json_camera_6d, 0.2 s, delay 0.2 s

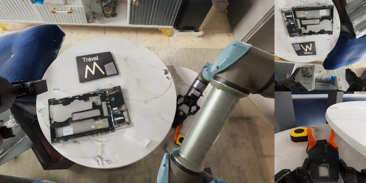R 245 131 1097, -52 84 13, -83 -54 15, 59. L -287 -12 478, -15 -14 98, -98 12 -13, 88. Camera 1070, 7 -36 -93
{"right": {"position": [0.245, 0.131, 1.097], "rotation": [-0.197, 0.028, -0.980, -0.831, -0.535, 0.152], "gripper": 0.059}, "left": {"position": [-0.287, -0.012, 0.478], "rotation": [0.097, 0.983, 0.158, -0.984, 0.119, -0.132], "gripper": 0.088}}

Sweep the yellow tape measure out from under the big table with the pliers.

{"right": {"position": [0.261, 0.091, 1.114], "rotation": [-0.207, 0.043, -0.977, -0.831, -0.535, 0.152], "gripper": 0.019}, "left": {"position": [-0.287, -0.012, 0.478], "rotation": [0.097, 0.983, 0.158, -0.984, 0.119, -0.133], "gripper": 0.088}}
